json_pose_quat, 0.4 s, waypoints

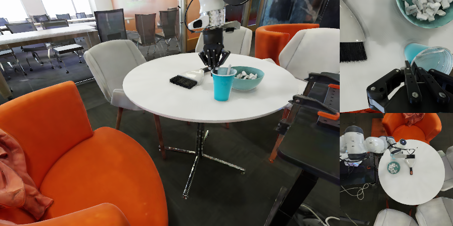R 510 24 104, -15 2 -99, -99 3 15, 9. Camera 186 618 359, 59 -58 -56, -73 -68 -6
{"arm": {"position": [0.510, 0.024, 0.104], "rotation": [0.047, 0.694, -0.716, -0.062], "gripper": 0.009}}

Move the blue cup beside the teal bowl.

{"arm": {"position": [0.501, 0.026, 0.102], "rotation": [0.050, 0.691, -0.719, -0.054], "gripper": 0.040}}
